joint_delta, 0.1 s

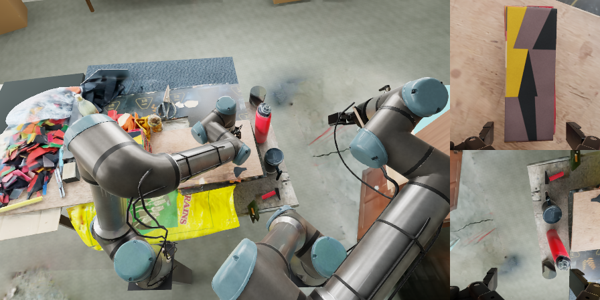R joints 44 -127 111 -94 -71 -41, 371 -366 424, 46 0 -89, 1 100 1, 88. L joints 46 -69 107 -128 -90 109, 494 12 66, 0 0 -100, 46 -89 0, 87. Camera -83 24 1046, 50 -1 -86, -2 -100 0

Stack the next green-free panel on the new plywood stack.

L500503503494500503501
